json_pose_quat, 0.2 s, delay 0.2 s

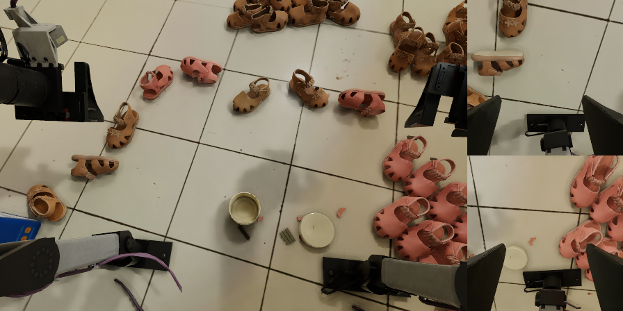R 300 -344 281, 41 0 -91, -13 -99 -5, 87. L 268 356 303, 46 -1 -89, 1 -100 1, 87. Camera 57 0 707, 34 8 -94, 9 -99 -5
{"right": {"position": [0.300, -0.344, 0.281], "rotation": [0.012, -0.976, 0.068, -0.209], "gripper": 0.087}, "left": {"position": [0.268, 0.356, 0.303], "rotation": [0.005, 0.972, 0.005, 0.234], "gripper": 0.087}}

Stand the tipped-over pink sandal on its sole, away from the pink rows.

{"right": {"position": [0.344, -0.342, 0.242], "rotation": [-0.018, -0.950, 0.254, -0.179]}}
